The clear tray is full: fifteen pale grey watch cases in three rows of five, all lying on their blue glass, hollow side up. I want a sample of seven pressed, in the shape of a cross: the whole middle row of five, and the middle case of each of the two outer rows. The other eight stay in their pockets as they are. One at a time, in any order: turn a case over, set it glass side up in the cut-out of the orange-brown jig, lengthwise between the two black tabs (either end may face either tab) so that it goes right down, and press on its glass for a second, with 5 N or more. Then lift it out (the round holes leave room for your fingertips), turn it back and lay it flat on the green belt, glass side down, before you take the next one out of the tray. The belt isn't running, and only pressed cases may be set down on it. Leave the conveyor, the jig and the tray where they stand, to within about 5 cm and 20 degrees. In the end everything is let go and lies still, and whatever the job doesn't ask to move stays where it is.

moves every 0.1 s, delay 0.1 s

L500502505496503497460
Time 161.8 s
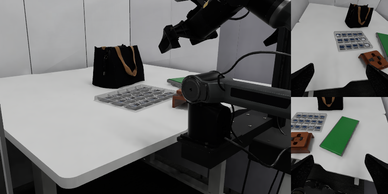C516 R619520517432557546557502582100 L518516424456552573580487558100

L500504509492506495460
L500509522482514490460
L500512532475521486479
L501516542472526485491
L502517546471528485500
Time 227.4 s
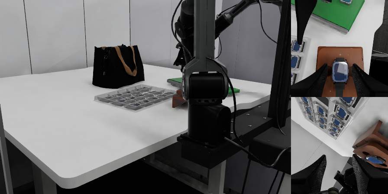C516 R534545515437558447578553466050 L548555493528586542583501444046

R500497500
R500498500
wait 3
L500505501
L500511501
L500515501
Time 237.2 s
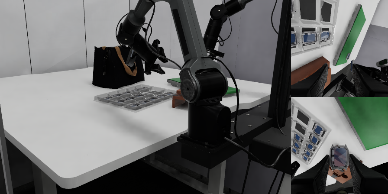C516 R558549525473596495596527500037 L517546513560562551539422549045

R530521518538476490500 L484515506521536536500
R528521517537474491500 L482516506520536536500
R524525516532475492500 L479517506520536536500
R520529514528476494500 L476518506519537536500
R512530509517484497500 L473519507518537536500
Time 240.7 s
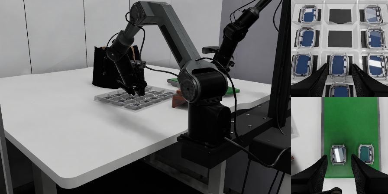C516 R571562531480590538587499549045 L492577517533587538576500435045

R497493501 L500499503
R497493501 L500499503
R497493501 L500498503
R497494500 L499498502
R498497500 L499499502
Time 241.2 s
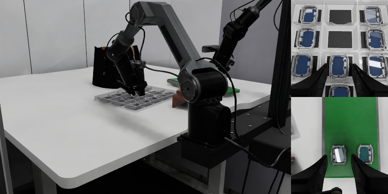C516 R571560531479590538588500548045 L492577518533586538576499435045

hold
hold
hold
hold
R495499500497504500505 L500500500500499501486
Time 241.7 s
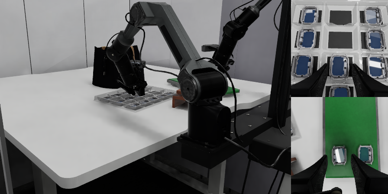C516 R571560531479590538588500548045 L492577518533586538576499435045

R489497499494507501505 L500500500500499501486
R475495499485515504500 L501495500500500500492
R465494499477521505500 L501491498500500500494
R458493500469525507500 L502480498499498498494
R455492499465524508500 L501469499499495497494
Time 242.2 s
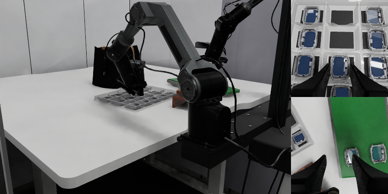C516 R559556531478595523595515528049 L492576519532586539577500436037

R455491499462521511500 L503463498496483487504
R454491499461519513500 L503461496494472478500
R453490499461516515500 L504466495492464471500
R451489499461514517500 L506470496492461467500
R450488499461512520500 L508475496490462465500
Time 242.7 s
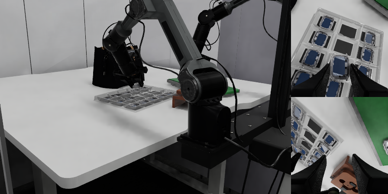C516 R539551531461590481592537487049 L492563518538580546591474469037

R449487500462511522500 L509478496490463463500
R448486500463511524500 L510479497489464462500
R446486500464511525500 L510479497489464462500
R446488497468510524500 L509479498488465461500
R446491495472510523500 L509479498488467461500
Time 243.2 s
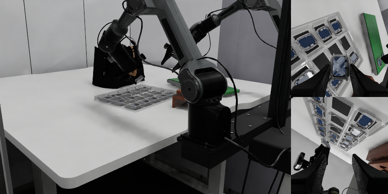C516 R517547530431554452572549451049 L494557518547568557570432523037

R459497495482507515500 L509480498488468460500
R472501495491505508500 L510480499488469459500
R486502495497502503500 L510481500487470458500
R494502497 L510481500487471458500
R497504501 L511482501487473457500
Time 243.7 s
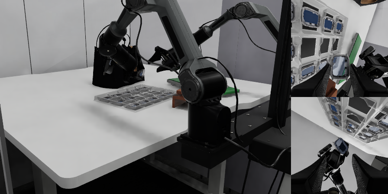C516 R507545528422537450562550440049 L496552518550553568507419558037

R498504503 L511482502487473457500
R498504503 L513484506487474456500
R499504503 L515486509487475456500
R499504503 L514491512492483468500
R499503502 L515496514496491481500
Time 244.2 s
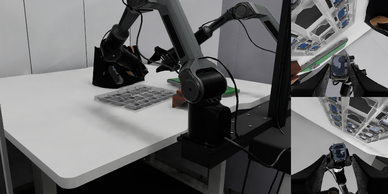C516 R506546529422537450562550439049 L498548521548540578444446562037

R500502501 L513497510499497492500
L510500505499500497500
L507500502
L506500500
L506499500
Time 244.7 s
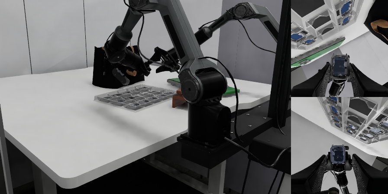C516 R506547529421537451562550439049 L500547523548538579439450561037

L507499500
L506499500
L505499500
L503499500
hold
hold
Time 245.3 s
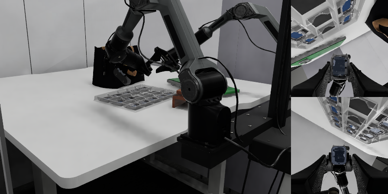C516 R506547529421537451562550439049 L501547524549538579439450561037

hold
R495502497
R490505494501500501500
R485506491
R483506490
R486504492
R489502494
R493500497
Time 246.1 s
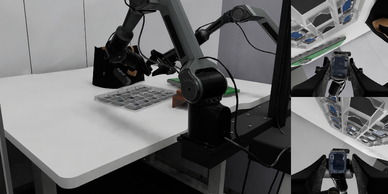C516 R501550526421538451562551440049 L501547524549538579439450561037

R496499499
R497498500
R498498500
R498498500
R498498500
R498499500499500500482
R498499500499500500482
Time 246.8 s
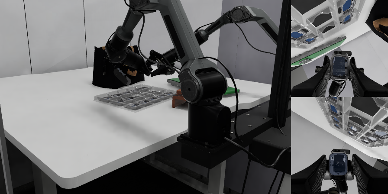C516 R501549526421537451561551440041 L501547523549538579439450562037

R499500499499500500490
R500500499500500500495
R500500499500500500495
R500500499500500500495
R500500499500500500505
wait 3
L500500499500500499514
L500500500500500499509
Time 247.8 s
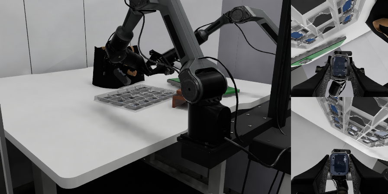C516 R500549525421537451561551440036 L502547523549537579439450562044

L500500500500500500505
hold
R501501502 L498501500
R501500502 L498501500
R501500502 L498501500
R504499504 L496500497
R508497506 L495498494
R521492506506495502500 L491494484500500502500
R533485508513490504500 L488491476500501504500
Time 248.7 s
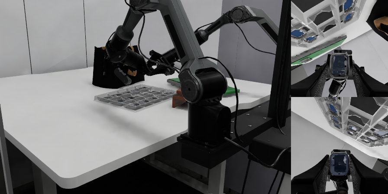C516 R502549526421538451561551440036 L502546522550538578439451562046

R540482499525480508500 L494490472502507518500
R542483488534473511500 L503492473504514531500
R540487479539467513500 L512495478506519540500
R537491473540464514500 L516499483506521543500
R534494471539462514500 L519502487507523543500
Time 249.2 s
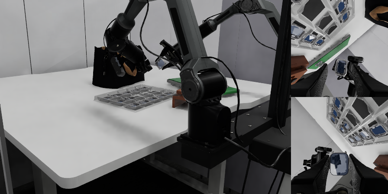C516 R516542524432550446564576488036 L503542512547550573473430566046

R531496469538461514500 L520503489507524543500
R530497469537460514500 L518502488507525542500
R529498470537460514500 L517501487508526542500
R528499470536459514500 L512500488507522535500
R527500471535458514500 L508500490505518529500
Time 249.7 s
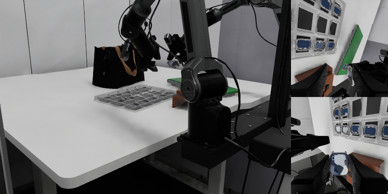C516 R526540512450567445537574556036 L511542506539566564536425555046

R526501472534457514500 L503501494503511517500
R526503472533456513500 L499502498501505509500
R525504473532456513500 L497502500501502504500
R525505474531455512500 L497502501
R524507475530454512500 L498501501
